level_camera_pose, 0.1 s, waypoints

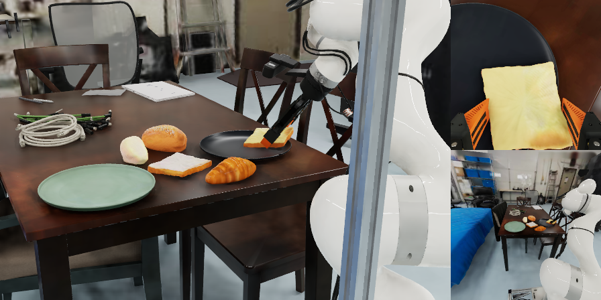R 133 483 1535, -50 79 36, 46 -12 88, 101. Camera 508, 0 32 95, 100 0 0
R533621634450579536546488588101

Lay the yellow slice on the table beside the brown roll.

R530614635450578537545487588061
